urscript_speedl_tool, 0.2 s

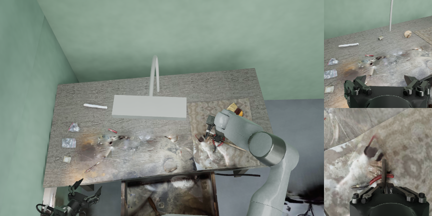R 278 1382 512, 4 99 10, 39 -10 91, 8. L -304 1185 241, 28 59 76, 94 -1 -34, 89. Camera 1406, -1 89 45, 100 1 0

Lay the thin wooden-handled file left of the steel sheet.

speedl(in_tool([-0.002, 0.003, -0.030, 0.00, 0.00, 0.00]), a=5) # right
rq_move(255) # right
speedl(in_tool([0.000, 0.000, 0.000, 0.00, 0.00, 0.00]), a=5) # left
rq_move(0) # left
